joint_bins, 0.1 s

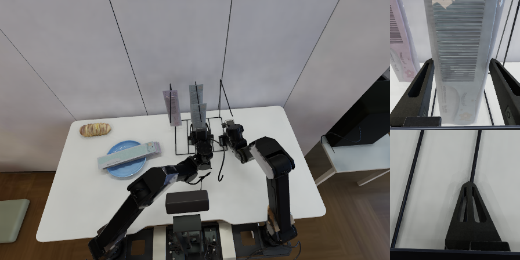R joints 16 125 -52 -35 -6 6, 469 -197 15, 79 16 -59, 18 -98 -2, 0. L joints -58 139 -91 -46 57 -1, 429 -61 161, 100 2 -1, 2 -100 0, 60. Camera -91 -18 903, 56 -3 -83, -7 -100 -2

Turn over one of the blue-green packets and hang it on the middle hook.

128 128 128 128 128 128 0 132 133 116 135 124 128 50
